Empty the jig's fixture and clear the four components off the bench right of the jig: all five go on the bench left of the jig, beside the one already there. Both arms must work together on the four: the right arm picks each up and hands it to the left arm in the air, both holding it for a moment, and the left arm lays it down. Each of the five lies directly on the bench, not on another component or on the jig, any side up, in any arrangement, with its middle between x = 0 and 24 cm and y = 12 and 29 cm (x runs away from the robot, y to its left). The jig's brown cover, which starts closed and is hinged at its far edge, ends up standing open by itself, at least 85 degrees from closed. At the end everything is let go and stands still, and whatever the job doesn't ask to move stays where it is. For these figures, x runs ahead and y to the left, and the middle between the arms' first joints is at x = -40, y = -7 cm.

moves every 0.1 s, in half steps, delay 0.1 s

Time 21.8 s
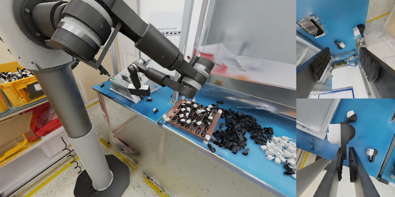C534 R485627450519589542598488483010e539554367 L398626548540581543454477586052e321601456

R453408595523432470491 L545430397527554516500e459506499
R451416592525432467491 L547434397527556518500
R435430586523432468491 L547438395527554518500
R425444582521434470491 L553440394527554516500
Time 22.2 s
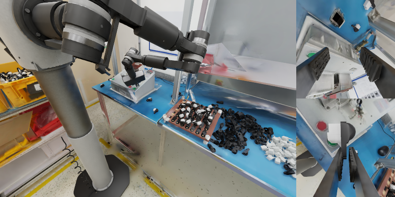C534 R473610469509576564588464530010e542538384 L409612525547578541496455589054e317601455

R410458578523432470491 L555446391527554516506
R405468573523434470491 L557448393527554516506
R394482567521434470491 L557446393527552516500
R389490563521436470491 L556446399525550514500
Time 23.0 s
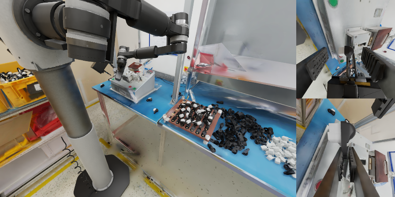C534 R439602492475559577529429564010e532527406 L427594490556576534554436555059e325599460

hold
hold
hold
L507514503500498502500
L513526506501496504500
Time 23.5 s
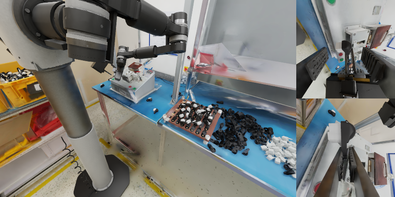C534 R439602492475559577528429564010e531526407 L427595490555577534554437556059e326598459

L513526506501496504496
L511522506
L511518506500500500495e500500488
L510516509e500500488
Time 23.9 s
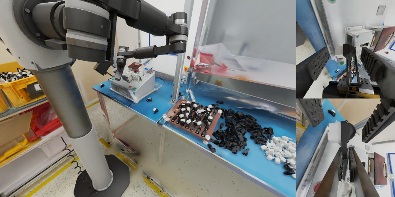C534 R439602492475559577528429564010e531526407 L430600491553577535553437557056e327598458

L504510501498498500460
L500502500500498500460
L500500500500500500462
L500502500500500500465
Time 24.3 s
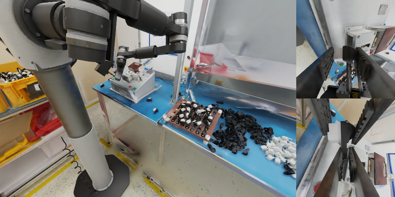C534 R439602492475559577528429564010e531526407 L430601492553577535553437557036e326598457

L500500500500500500465
L498500500500500500465
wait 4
R500500500500500500514
R500500500500500500511
hold
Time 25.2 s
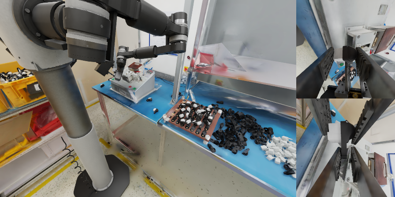C534 R439602492475559577528429564021e532526407 L430601492553577535553438557036e326598456

hold
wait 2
R511488480 L486490502
R520478460 L470482505
R556502450492524512500 L458498529491484495490
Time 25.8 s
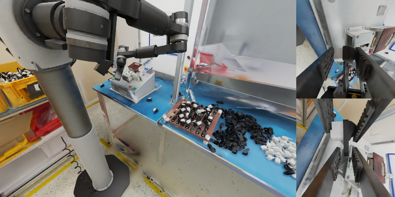C534 R440600489475559577527428564020e534527403 L428599492553577535553437557036e325599456

R588530447482550523500 L450516553484466489490
R600548443478556526500 L447536570479456485490
R606558445480558526500 L446552578475450484490
R610562441478560526500 L447556582473448484490
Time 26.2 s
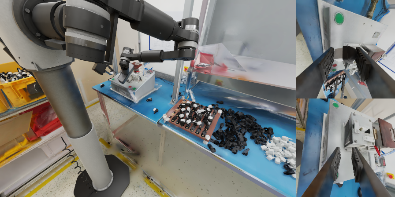C534 R464610476497568573568448552020e541534388 L416607508550577540519445582036e318600452

R607564435476560528500 L447556584473448484490e477506496
R602562430478560528500 L449554584475446484490e481506507
R600564420478562526500 L448556588475448486490
R591564414478562526500 L454556585475448484490
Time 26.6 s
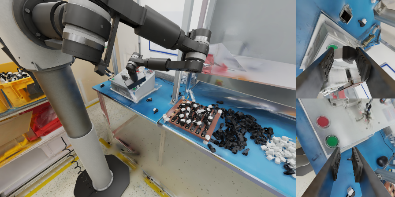C534 R482621463510579560592469525020e545539375 L406618524543580542483461590036e315601450

R582562409478560526500 L455560583475446482490
R577560402478560526505 L463564579473448482490e506502521
R572560397478560526505 L467566579473448484490e508504535
R568558397478558526500 L469562578477452486490
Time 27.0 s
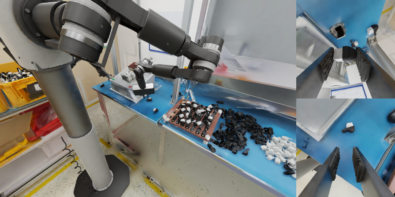C534 R497634443515590540598491484025e548542359 L398631540537583542443484581036e317601451

R566556400480556524500 L473562569477454486490
R552542422485542517500 L484546549484466489490
R535528445488528510500 L493530532490480491490
R520514472495514505500 L496514515495490497490e498502514
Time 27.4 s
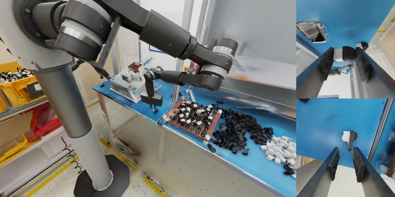C534 R508643426512596524589500454025e550541348 L393642552533585541424498564036e320601455

R507504493 L501502504e494502511
Re503492506
Re503492506
hold
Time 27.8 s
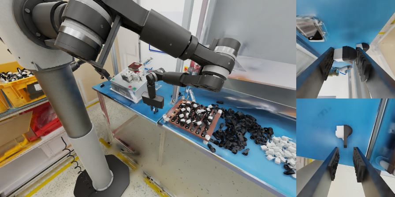C534 R508644425512597523588501452025e550541346 L394642552533585541423499564036e320601457

hold
hold
R501518508 L503518506
R503536518498502498500 L506536511
R502534514 L504532510
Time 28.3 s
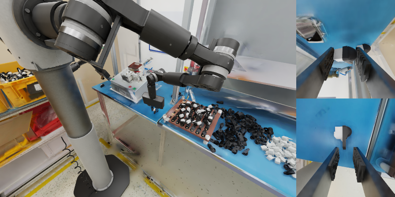C534 R510647427513597523587500451025e549542348 L395646553533585541423499564036e320601457

R498526511 L501524506
R501524508 L503522504
R501522506 L503522504
R500512502500500500475 L502512502500500500514
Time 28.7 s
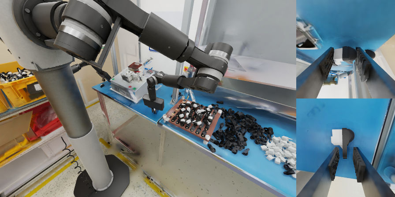C534 R510652429513597522587499450025e548545350 L396650554533585541423499564036e320602458

R500504500500500500475 L500502500500500500514
R500502500500500502489 L500500500500500500510
R500500500500500500490
R500500498500500500490
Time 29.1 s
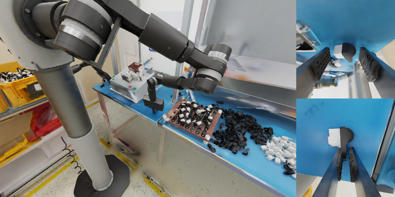C534 R510652429513597522587500451011e548545350 L396651554533585541423499564051e320602458

hold
R500478498 L497482496
R497456496 L493466493
R495442507504492497490 L495452485502504502500
R495432519505486493490e514460512 L500444476505510503500
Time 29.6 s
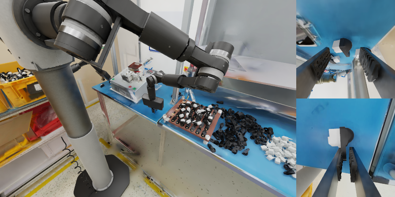C534 R508646429512597523588500453011e549542351 L394644554533585542423498564051e319602457

R490422550510472486490e514460532 L509436456514528508500
R487414581517456481490 L516430438522542512500
R481410590519452479490 L522430427525548514500
R481406592519452479490 L525432421525550514500e460506501
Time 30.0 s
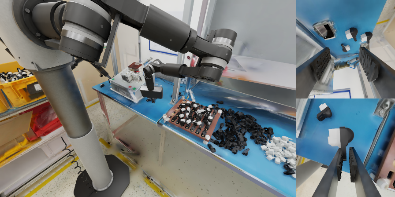C534 R507628443516592536597491478011e551535357 L398629542538582543445482581051e316602455

R469410592521450478490 L535434419525550514505e469504507
R462414590520448476490 L539442420525550516505
R442426587520444476490 L547446417525552516500
R427434585522444474490 L549448417525550516500
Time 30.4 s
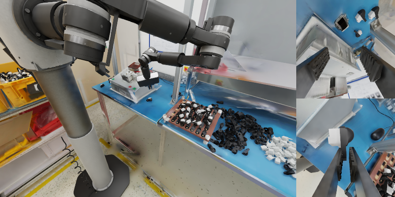C534 R499611462514582556595474515011e551528367 L406616524545579542482461590055e312602457

R407454575520444474490e482484572 L549448417525550514500
R396466568518446477490e476490575 L549446419525550514500
R386480560519448479490 L549446419527550516505e535492504
R379488555519448479490 L553444416527552514505e544490499
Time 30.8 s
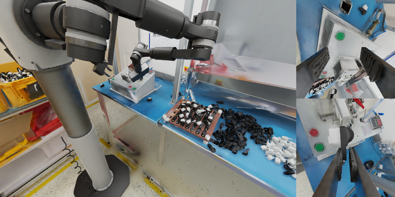C534 R478602477502570571575452545011e547527382 L415606507550577539523445580058e315601461

R376494547517450479490 L549448419520546513500
R376494547517452479490 L545450430520542511500
R380496545515452479490 L536460449515532508500
R386496544515454481490 L525474465511520504500e529492481
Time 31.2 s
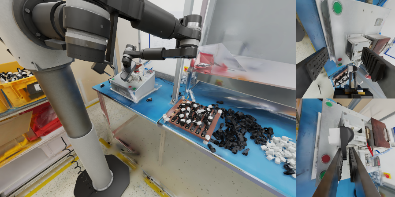C534 R453601487485562577545435561011e539528396 L424597492554577534550438560059e322599462

R417496534512466486490 L513488482506510501500e515496469
R443496522507478491490 L505496493
R471498511503490495490
R492500503
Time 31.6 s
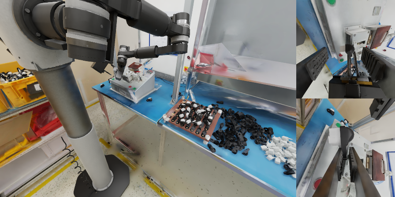C534 R440600492476559577529428564011e533527405 L426595490556576534553436556059e325599460

hold
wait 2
L511510504500498500500
L521520507500496498500
L519522507500496498495
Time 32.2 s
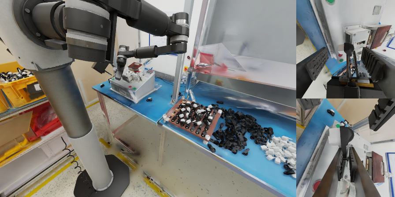C534 R440600492476559577529428563011e532527406 L429596490556575534552436556059e326599459

L515520508500498500495
L513518506500500500495e504498485
L511516506e504500485
L506510501498498500460
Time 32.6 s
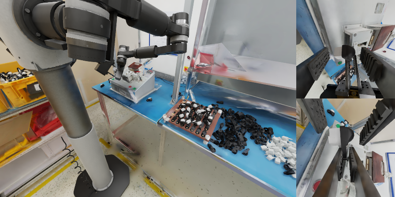C534 R440600492476559577529428563011e532527406 L432600492556575535551435557054e325599458

L502502502500500502460
L500500500500500500463
L500500500500500500465
L500500500500500500465
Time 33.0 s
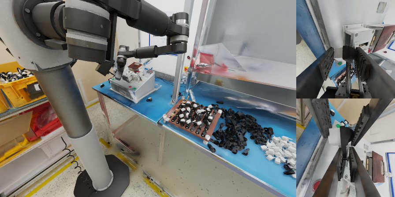C534 R440600492476559577529428564011e532527406 L432601492556575535551436557036e326598457

L500498500500500500465
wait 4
R500498500500500500514
R498500500500500500511
hold
hold
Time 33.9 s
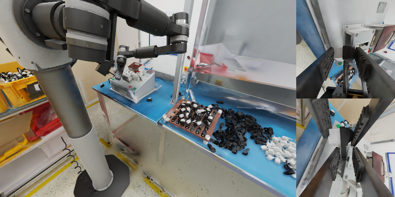C534 R439600492476559577528428564021e533526405 L432601492555576535551436557036e326598457

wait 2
R509488480 L486492502
R520478462 L472484505
R544490460497520517500 L457494523495486495490
R565506463494542536500 L446506540488472490490
